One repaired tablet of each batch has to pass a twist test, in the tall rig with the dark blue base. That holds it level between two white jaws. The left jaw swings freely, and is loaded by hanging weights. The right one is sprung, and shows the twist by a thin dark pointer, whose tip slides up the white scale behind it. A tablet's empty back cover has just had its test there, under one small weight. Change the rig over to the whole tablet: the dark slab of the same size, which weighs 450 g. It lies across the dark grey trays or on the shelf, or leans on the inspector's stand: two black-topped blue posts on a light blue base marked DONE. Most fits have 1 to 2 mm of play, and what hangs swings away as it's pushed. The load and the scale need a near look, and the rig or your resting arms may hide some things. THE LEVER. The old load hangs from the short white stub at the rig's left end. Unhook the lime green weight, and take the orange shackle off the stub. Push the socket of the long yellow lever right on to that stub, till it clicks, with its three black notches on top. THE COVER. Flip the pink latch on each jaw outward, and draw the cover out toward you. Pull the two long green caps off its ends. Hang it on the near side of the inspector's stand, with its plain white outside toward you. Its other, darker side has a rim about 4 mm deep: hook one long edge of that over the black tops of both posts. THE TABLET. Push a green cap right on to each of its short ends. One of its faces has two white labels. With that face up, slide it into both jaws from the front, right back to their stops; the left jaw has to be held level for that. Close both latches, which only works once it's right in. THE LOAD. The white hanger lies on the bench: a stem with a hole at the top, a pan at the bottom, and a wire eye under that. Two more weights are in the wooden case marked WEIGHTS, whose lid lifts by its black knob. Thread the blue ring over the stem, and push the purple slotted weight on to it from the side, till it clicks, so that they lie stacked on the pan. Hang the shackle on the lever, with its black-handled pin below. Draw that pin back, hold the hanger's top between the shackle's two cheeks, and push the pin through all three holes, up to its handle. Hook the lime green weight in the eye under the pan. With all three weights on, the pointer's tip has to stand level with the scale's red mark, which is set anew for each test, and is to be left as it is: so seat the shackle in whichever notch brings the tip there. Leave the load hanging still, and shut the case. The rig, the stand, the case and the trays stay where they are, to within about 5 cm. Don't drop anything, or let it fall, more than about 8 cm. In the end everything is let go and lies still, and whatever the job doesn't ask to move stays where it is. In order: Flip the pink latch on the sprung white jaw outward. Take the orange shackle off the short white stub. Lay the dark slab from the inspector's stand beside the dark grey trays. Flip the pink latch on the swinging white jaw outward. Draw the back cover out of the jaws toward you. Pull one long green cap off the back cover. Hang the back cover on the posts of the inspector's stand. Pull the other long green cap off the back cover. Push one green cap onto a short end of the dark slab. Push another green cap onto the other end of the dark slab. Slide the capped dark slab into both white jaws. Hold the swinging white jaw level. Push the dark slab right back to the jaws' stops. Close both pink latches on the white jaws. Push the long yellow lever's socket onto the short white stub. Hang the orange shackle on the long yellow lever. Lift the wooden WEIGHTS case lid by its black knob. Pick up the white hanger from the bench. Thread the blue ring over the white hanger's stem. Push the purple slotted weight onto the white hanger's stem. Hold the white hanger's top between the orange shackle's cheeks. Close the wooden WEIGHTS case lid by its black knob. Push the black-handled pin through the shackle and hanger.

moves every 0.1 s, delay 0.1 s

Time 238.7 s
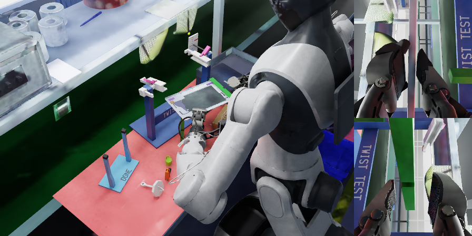C544 R551727528406500465500400500037e672680567 L520728498519501598500600499007e510684368

R491503496
R488501495
R486500493
R486499494
R486500494
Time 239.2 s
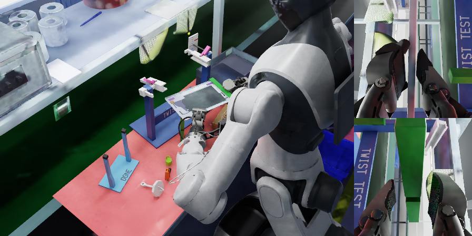C544 R545728526406499465501400500037e667684568 L520728498519501598500600499007e510684368

R485500494
R485499494
R486499494
R491500496
R496500498499500500464
